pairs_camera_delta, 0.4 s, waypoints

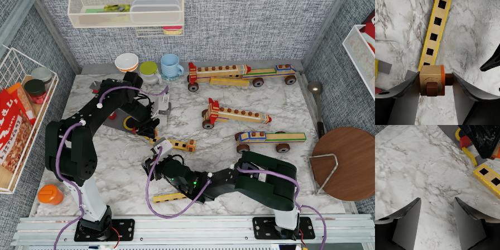R -141 131 839, -72 -45 54, 70 -48 53, 49. L -130 23 874, 60 48 64, 6 77 -64, 43. Camera 859, -2 -54 -84

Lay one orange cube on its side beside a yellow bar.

R: position x=+4 y=+9 z=+14 rotation rx=-1.6 ry=+1.9 rz=-0.4 grip=+1 | L: position x=-14 y=+9 z=+30 rotation rx=+7.7 ry=+3.9 rz=+14.4 grip=-43
